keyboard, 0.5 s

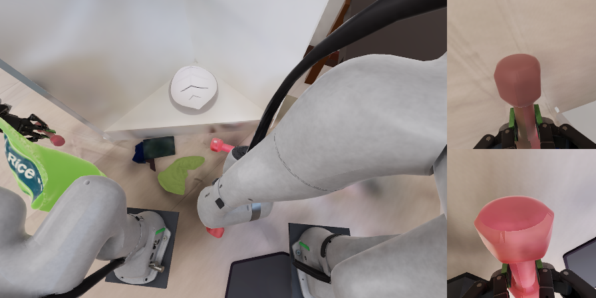R -17 737 36, -17 92 -35, 87 -2 -48, 34. L -821 731 373, 37 92 13, 54 -32 78, 27. Camera 824, -3 93 37, 100 3 0

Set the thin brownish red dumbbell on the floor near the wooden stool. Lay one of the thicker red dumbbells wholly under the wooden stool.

R> d23 r15 w21 e4 l1 x34 L> a6 r54 s3 k1 q1 j1 x27
